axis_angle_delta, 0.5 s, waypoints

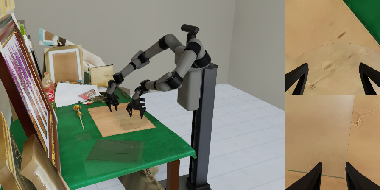R 464 -207 19, -14 -1 -99, 99 6 -14, 34. L 345 -47 18, -1 -1 -100, -73 68 0, 76. Camera 901 1644 821, -31 -89 -34, -94 33 0

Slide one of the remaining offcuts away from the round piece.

right position: -3.5 0.0 -1.2; rotation: 0.22 0.97 -0.07 2.2; gripper: 3.4
left position: -1.5 1.5 -2.0; rotation: 0.46 0.87 0.15 3.4; gripper: 7.7
